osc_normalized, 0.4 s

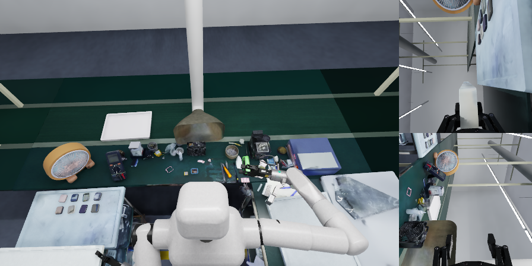R 306 -198 311, 22 98 0, 0 0 100, 57. L -31 532 80, 45 89 1, 1 1 -100, 25. Camera -119 5 1295, 55 1 -83, -2 -100 -2

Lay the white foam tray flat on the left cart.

[0.000, 0.000, 0.000, 0.000, 0.000, 0.000, -0.65, -0.195, -0.152, -0.106, 0.005, -0.001, 0.056, 1.00]
